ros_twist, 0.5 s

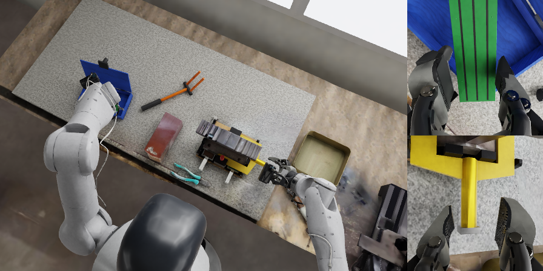R 489 -190 73, 25 71 -66, 93 1 37, 45. L 430 501 68, 19 32 -93, 87 -50 0, 42. Camera 156 -79 1262, 26 14 -96, 46 -89 0

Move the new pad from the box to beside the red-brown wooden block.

right_twist: {linear: {x: 0.000, y: 0.000, z: 0.000}, angular: {x: 0.00, y: 0.00, z: 0.00}}
right_gripper: {position: 0.045}
left_twist: {linear: {x: -0.038, y: -0.065, z: -0.002}, angular: {x: -0.01, y: -0.01, z: -1.14}}
left_gripper: {position: 0.000}
